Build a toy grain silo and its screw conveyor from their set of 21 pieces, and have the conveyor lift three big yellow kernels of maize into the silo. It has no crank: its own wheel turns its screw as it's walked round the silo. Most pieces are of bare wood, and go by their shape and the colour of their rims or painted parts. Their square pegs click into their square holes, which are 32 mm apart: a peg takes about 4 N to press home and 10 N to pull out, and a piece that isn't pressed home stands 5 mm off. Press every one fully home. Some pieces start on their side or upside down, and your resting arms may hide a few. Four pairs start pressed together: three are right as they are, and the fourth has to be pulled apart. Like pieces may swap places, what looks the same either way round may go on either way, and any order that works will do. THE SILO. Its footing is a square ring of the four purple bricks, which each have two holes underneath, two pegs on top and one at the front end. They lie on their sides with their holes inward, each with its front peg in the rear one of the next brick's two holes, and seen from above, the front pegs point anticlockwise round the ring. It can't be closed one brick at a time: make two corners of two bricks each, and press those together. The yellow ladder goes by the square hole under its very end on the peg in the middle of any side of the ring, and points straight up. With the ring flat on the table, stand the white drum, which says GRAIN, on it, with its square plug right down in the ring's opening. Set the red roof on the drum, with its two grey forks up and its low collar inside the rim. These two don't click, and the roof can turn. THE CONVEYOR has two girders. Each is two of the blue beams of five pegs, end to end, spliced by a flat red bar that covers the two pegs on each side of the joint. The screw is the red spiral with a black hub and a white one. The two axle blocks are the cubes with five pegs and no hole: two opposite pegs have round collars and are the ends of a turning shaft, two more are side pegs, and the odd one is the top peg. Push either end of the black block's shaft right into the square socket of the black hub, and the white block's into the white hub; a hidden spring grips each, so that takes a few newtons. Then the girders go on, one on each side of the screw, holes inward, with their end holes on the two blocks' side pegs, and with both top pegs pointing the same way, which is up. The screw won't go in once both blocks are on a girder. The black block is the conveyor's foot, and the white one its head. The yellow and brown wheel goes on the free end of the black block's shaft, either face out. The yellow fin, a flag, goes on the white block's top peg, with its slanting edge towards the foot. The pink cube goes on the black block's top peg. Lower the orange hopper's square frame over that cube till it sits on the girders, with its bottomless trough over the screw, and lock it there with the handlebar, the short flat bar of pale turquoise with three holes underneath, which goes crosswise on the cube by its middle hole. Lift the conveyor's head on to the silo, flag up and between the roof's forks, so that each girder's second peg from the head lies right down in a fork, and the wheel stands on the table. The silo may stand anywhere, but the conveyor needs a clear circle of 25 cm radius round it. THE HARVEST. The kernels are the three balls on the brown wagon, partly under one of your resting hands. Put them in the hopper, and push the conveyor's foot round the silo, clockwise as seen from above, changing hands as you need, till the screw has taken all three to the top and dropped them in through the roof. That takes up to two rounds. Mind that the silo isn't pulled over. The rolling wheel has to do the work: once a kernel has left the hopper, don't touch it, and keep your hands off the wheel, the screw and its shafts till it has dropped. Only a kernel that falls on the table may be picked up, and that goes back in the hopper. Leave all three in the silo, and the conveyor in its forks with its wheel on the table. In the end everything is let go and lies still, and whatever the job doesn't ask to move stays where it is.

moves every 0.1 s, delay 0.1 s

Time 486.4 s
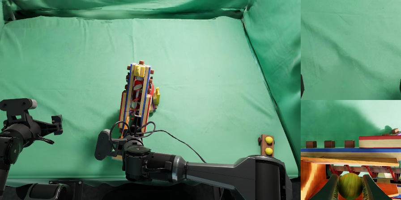C568 R485684293482586549517454587023 L419668303492579561599502511099

R500509502
R500508502
R500507502
R500507502
R500506502
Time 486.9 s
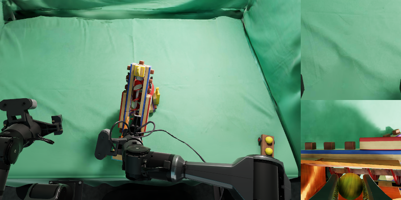C568 R485685293482586548517454587023 L419668303492579561599502511099

R500504501
R500502501
hold
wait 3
R500500500501499500514
R500500500501499500509
